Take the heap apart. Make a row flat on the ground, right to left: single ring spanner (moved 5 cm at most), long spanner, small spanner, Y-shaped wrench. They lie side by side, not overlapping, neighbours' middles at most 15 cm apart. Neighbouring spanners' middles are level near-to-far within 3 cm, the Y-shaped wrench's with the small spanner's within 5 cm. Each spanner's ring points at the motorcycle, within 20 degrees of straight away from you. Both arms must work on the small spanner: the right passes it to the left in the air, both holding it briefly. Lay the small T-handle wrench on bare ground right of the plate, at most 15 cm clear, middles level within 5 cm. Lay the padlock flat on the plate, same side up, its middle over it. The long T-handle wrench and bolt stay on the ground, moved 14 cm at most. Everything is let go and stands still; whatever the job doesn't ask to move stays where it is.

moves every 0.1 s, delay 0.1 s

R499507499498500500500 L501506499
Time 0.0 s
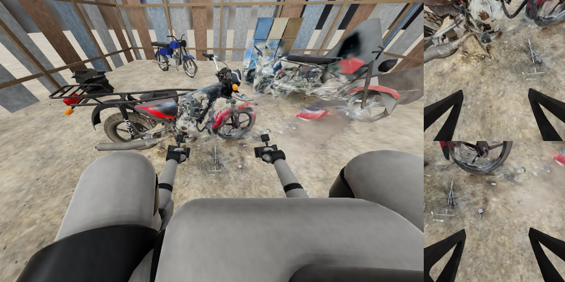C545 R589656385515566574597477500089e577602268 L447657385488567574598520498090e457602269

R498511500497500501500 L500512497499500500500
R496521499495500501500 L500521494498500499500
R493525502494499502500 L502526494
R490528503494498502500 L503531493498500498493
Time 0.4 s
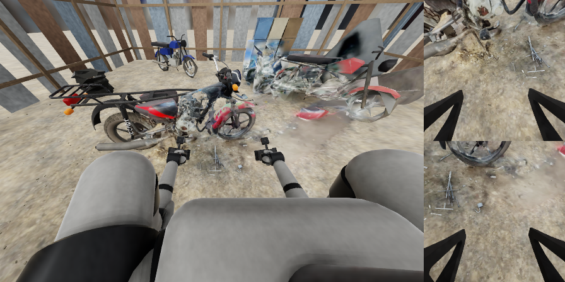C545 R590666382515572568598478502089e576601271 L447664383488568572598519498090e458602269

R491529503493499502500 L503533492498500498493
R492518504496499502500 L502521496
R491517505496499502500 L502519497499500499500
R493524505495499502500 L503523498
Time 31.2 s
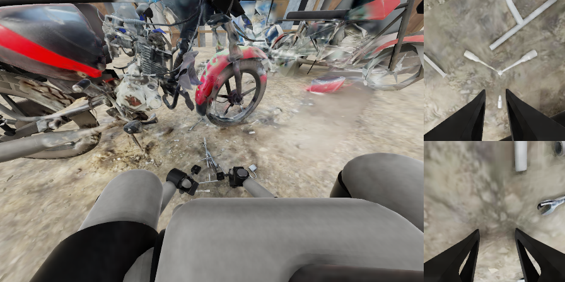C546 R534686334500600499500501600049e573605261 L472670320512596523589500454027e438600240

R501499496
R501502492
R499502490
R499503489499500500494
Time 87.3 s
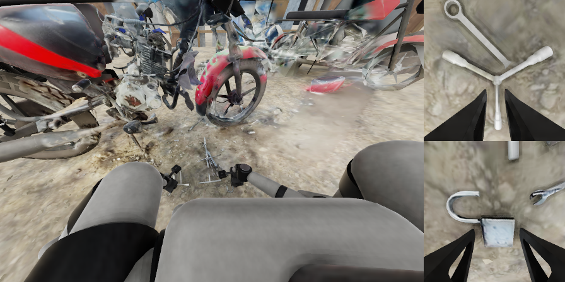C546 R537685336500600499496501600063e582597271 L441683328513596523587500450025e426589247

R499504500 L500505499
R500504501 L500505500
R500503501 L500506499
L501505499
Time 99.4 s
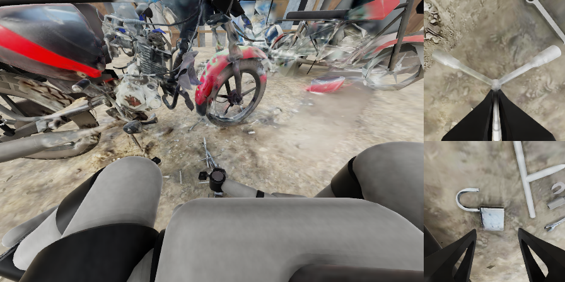C546 R509672323499600499520501598059e567601271 L412673335513597521587499451007e418578253

R503502499
R503502498
R502502499
R501502499
hold
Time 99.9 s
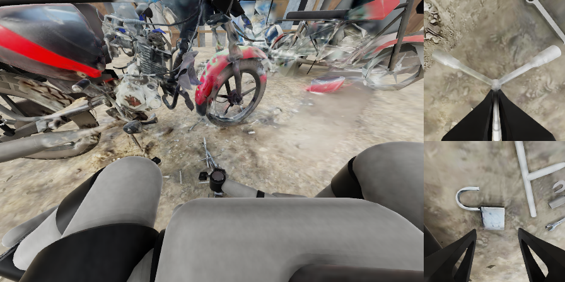C546 R509673322500600498521502598059e567601271 L412673335513597521587499451007e418578253

hold
B501504500
B502509500
B503514500
B503518500
B503519501
B503519500
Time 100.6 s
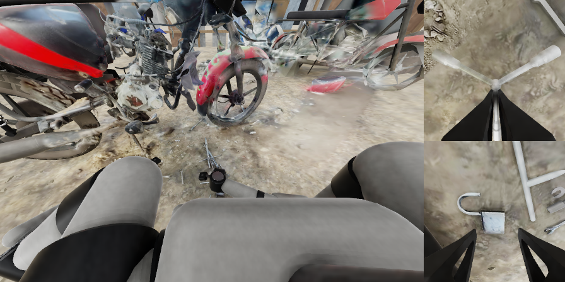C546 R509672323500600499521501598059e567600272 L411672336514597521587499450007e417578254

B502519500
B502519500
B502519500
B503519500
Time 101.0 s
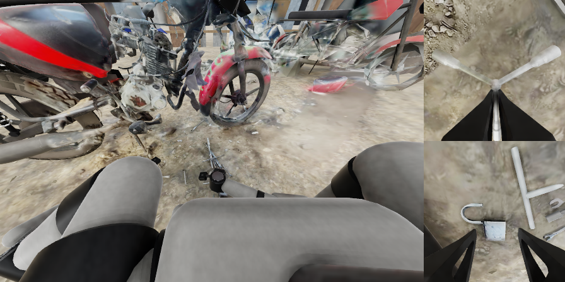C546 R508673320500600498519501598059e567600270 L410673332513597521588499452007e417578250

B503519500
B503519500
B503519500
B503519500
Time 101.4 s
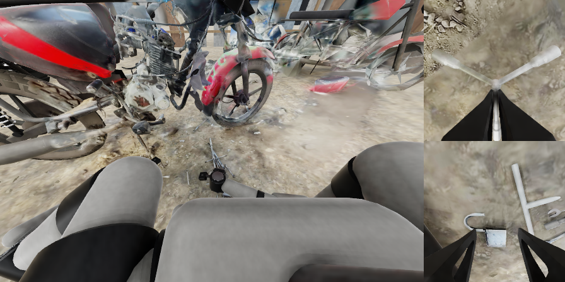C546 R507678322500600498522502598059e565606270 L409678335514597521587499450007e415583254

B503519500
B502519500
B502519500
B502520500
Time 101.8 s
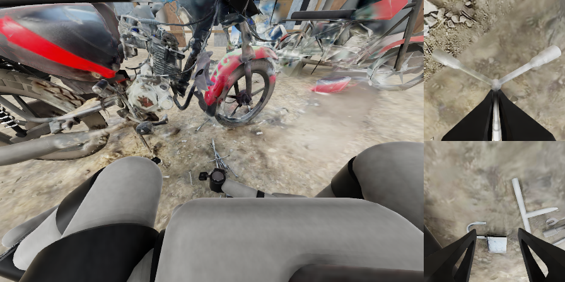C546 R508672318500600498522502598059e565600266 L410672332514597521587499450007e415577250

B503520500
B503520500
B502514500
B501509500
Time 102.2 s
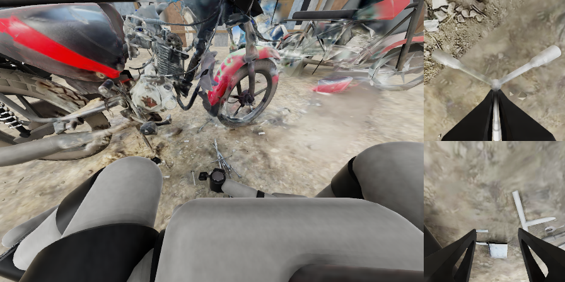C546 R511671320500600498521502598059e569599269 L414671333514597521587499451007e420576251

hold
hold
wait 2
R501499511502497502495 L501509504
R501497521504493503495 L501517507501500500494
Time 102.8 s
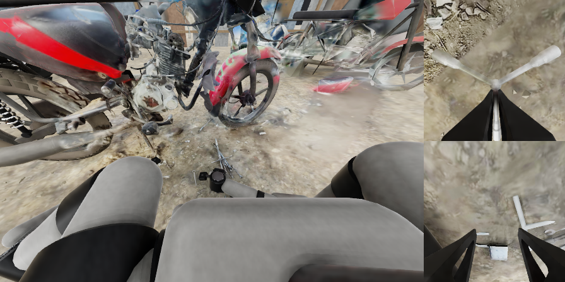C546 R512671320499600499520502598058e570599269 L413671333512597521587500450007e421577252

R503495532507490503486 L503519507
R502494536507488503490 L509518505
R502494532506490503495 L505514504
R503495534507490504489 L503511504
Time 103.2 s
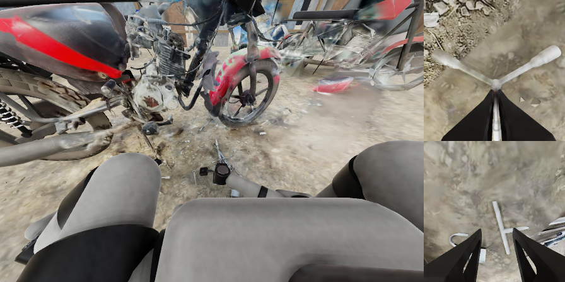C546 R512668331495600505507495600043e572598270 L413678335512597521587500451007e423580255

R502497534507488504489 L503510502
R504497533507489503493 L503510501
R504498535507489503500 L504511500
R503501536507488504500 L504510500
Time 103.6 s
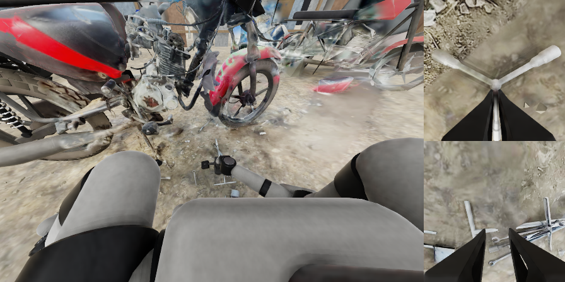C546 R512666344488598513492486599032e574596274 L413681336512597522587500451007e425582256

R503501534506489504500 L504507501
R501500534506489504500 L503506501
R498499537507488505500 L502506501
R498498536507489505500 L503505500
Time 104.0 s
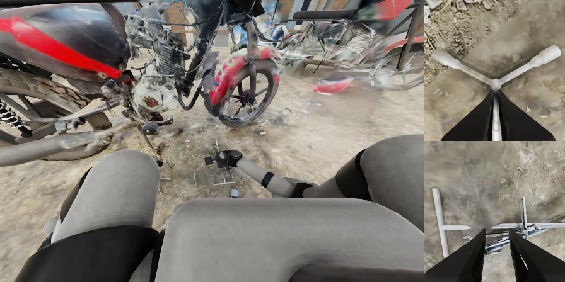C546 R515668359480596518475477594032e574592279 L413683336512597522587500451007e427583257

R498499533508489505500 L504503500501501499522
R495502532508487506500 L503503500501501499522
R496511524505492504500 L502504499500500500518
R497517518503497502500 L502503498
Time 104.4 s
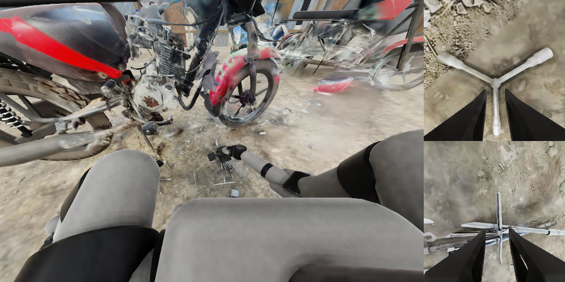C546 R516669370473594522464469588032e571589285 L413683337513596523587500450026e427583257

R492511507 L502503498
R492502502 L501503498
R494497503 L501503498
R494498502 L501504498
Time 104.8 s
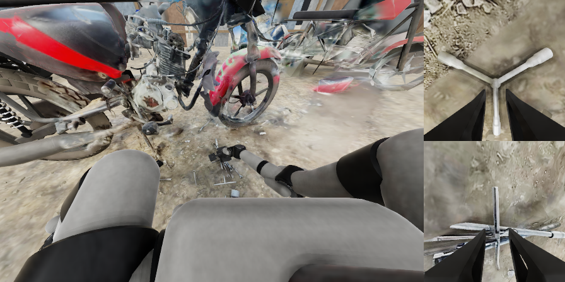C546 R516674372472593523463468587032e566587289 L413683337513596523587500450027e427583257

R495498502 L501492497
R496498502 L502481498
R496498502 L505471499500502500500
R497499501 L504469497499503502500
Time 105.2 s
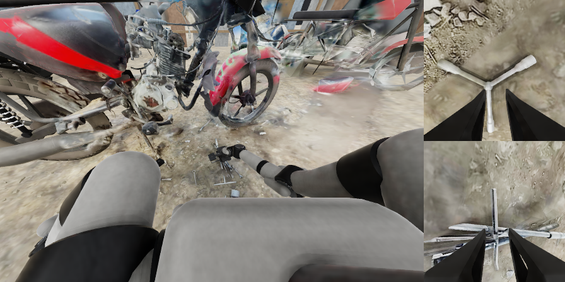C546 R515673372472593523463468587032e566587289 L416676338515596524586499449027e424580255

R497499501 L504482496499502502500
R497499501 L505495495498508502500
R497499502 L507501493498514502500
R497499501 L515499497499519502500
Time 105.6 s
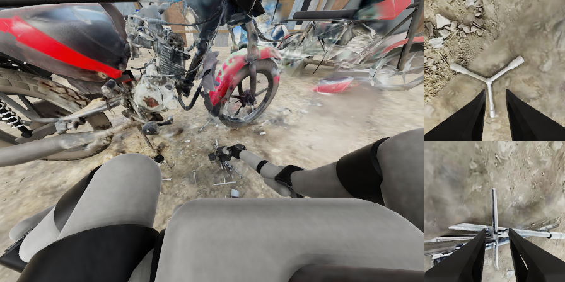C546 R515673372472593523463468587032e566587289 L419670337515597521581500442027e420576254

R497500501 L516495503500520502500
R498500501 L517495503500520502500
R498500501 L518497501499519502500
R497499501 L519498501499519502500
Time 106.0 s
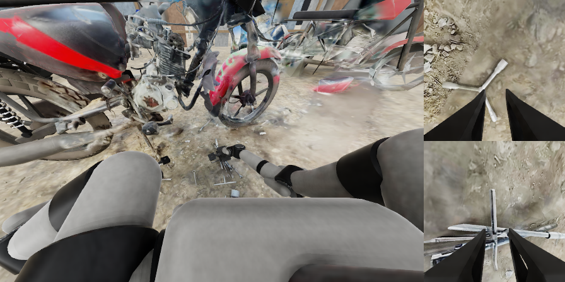C546 R515673373472593523462467587032e566587289 L426669337518597515559502420027e419572255

R498499501 L520498502500519501500
L519498502500519501500
L519499501499519502500
R498500501 L519498502499519502496
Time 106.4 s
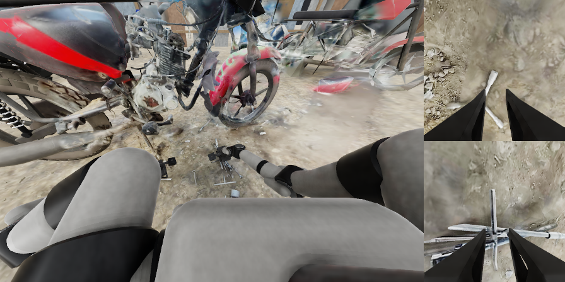C546 R515673373472593523462467587032e566587289 L433668337519598510536502407027e419570257

R498500500 L520497503500519501500
L521498503500519501500
L522500502499519501500
L523500502499519501500
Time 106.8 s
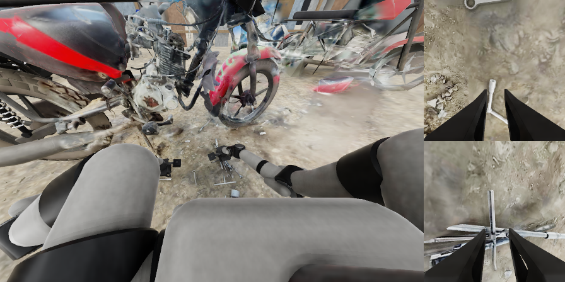C546 R514672373471593523462467586032e566587289 L441666338518598504508502400024e419569260

L521499502500519501500
L521499502500519501500
L521500501499519502500
L521500502499518502500
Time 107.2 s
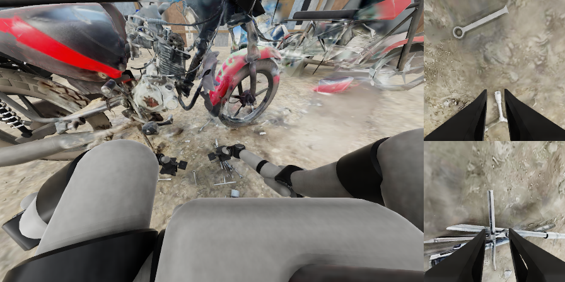C546 R514672373471593524462466586032e566587289 L448665339516599499481502402024e421569263

L519500502500516501500
L513500502500511500500
L511501501499509501500
L510502500499509501500
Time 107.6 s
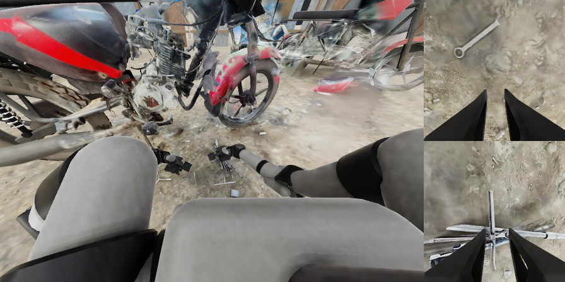C546 R514672373471593524462466586032e566587289 L453664340514599496464501407024e423570266

L512501500500509500500
L510502500500508500500
L506503499499505501500
L507502499499505500500
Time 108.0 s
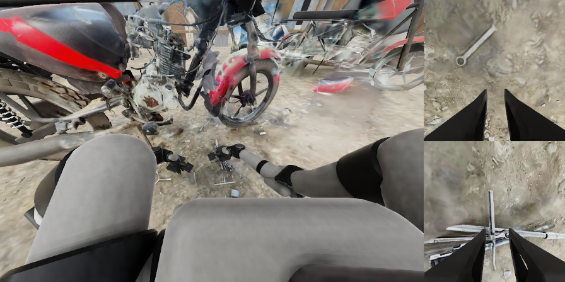C546 R514672373471593524462466586032e566587289 L456664340513599495455501411024e424570267

L508502499500506500500
L507502500500506501500
L506502499499503500500
L504502499
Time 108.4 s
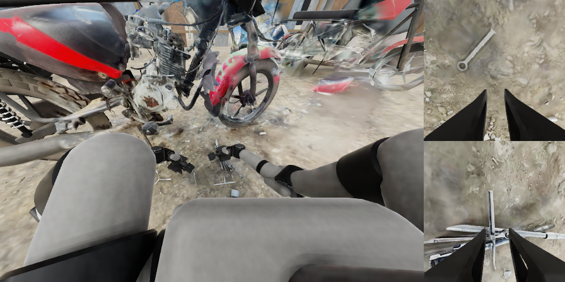C546 R514672373471593524462466586032e566587289 L458663340512599493449501414024e424571268

L501503499
L502503499
L503502499
L503502499
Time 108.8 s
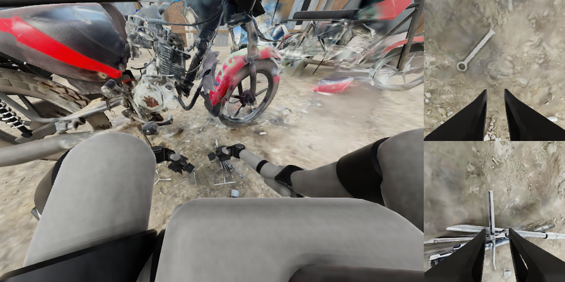C546 R514672373471593524462466586032e566587289 L458663340512599493449500414024e425571268

L503502499
L503502499
L503502499
L502502499
L502502499
L502502499
L502502500
L502502500
L502502499
L501502499
L500502499
L501502499
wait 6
R497506501499499500500
R495512500499498500500
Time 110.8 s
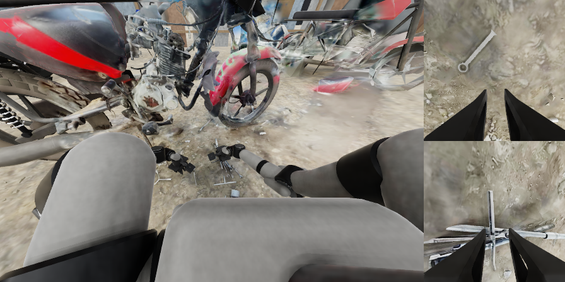C546 R514673373471593523462466586032e565586289 L458664340512599493449500414024e425571269

R495514499
R495510501
R497507503
R498506502
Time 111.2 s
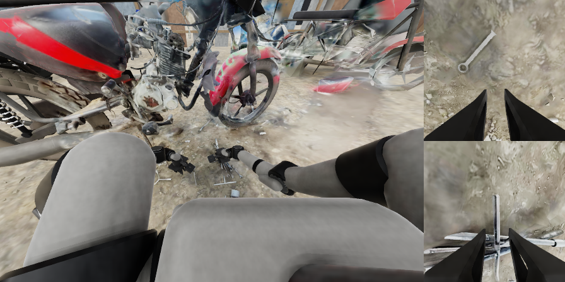C546 R514678373470593522462467586032e560585292 L458664340512599493449500414024e425571269

R497504501
R497503500
R499502500500500499468
R500501501500500499468
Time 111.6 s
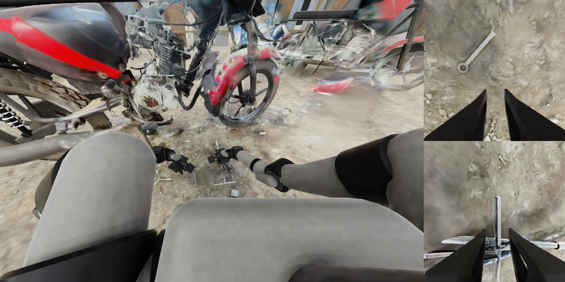C546 R513679373470593522461467586025e557583293 L458664340512599493449500414024e425571269

R500501501500500499482
R500501500500500499492
R500501500500500499492
R501501500500500499492
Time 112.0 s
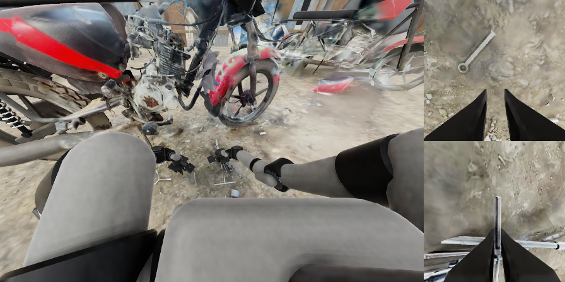C546 R513679373470593522461467586009e559584293 L459664340512599493449500414024e425571269

R501490500
R501479500
R505474501
R512476502
R510489499
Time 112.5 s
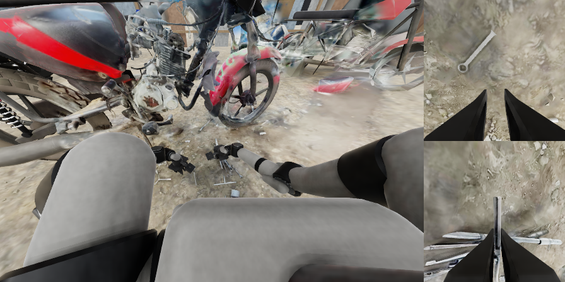C546 R511670373469592523461465585009e565585291 L458664340512599493449500414024e425571269

R506499499
R504503499
R503502499
R502502499
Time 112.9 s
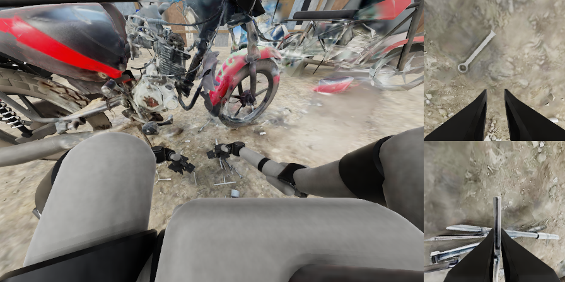C546 R512668373470593523461466586009e568585290 L458664340512599493449500414024e425571269

R501502500
R501501500
hold
R502502500
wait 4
R510500493
R518499486499500498492
R528500479499500497492
R534503474498500496492
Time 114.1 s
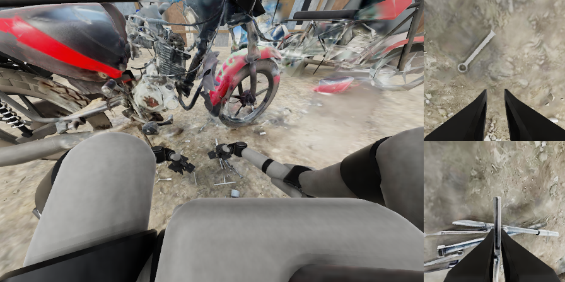C545 R513666374471593523460466585009e571586290 L456664343512599493449500414024e422571272

R531504475498500496492
R530503476499501497492
R529501475499500497492
R529501475499500497492
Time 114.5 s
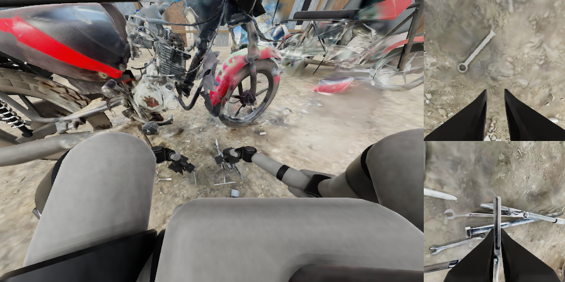C545 R524666364475594522459469586009e583586283 L456664343512599493449500414024e422571272

R532503476498501496492
R531503475498500497492
R526504477499500497492
R526505477499500497492
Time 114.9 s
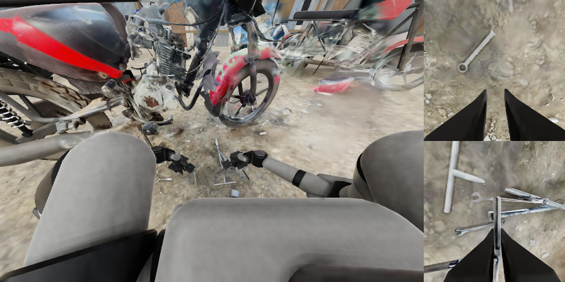C545 R537665354480596520458473587009e595583276 L456664343512599493449500414024e422571272

R527505476499500498492
R522504481
R524505481500501497492 L511500503502503502500
R525505478500500497492 L522500506503506503500
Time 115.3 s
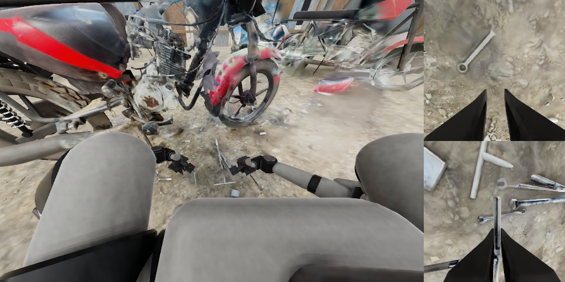C545 R546667347483597519457475587009e602579271 L456664343511599493448500415024e423572272

R518504483 L521499506503506501500
R518506486 L524497510504506501500
R514504487500500500492 L529497511505509504500
R515504485500500499492 L537497511506510504500
